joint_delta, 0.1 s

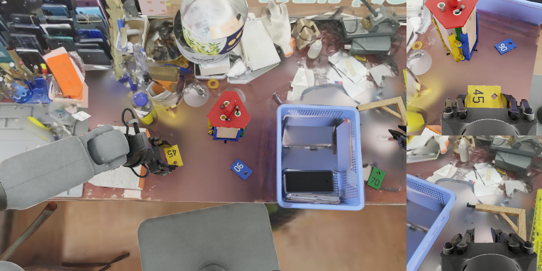R joints 17 -17 -83 90 71 -15 -24, 371 -594 124, 57 14 -81, 22 -98 -1, 33. L joints -43 -53 110 -104 -70 18 17, 406 58 128, 5 -49 -87, -99 -13 2, 61. Camera 177 11 1228, 24 -4 -97, -18 -98 0

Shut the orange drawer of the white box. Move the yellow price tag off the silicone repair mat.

R501509495464512500492499 L516466491517515485510458
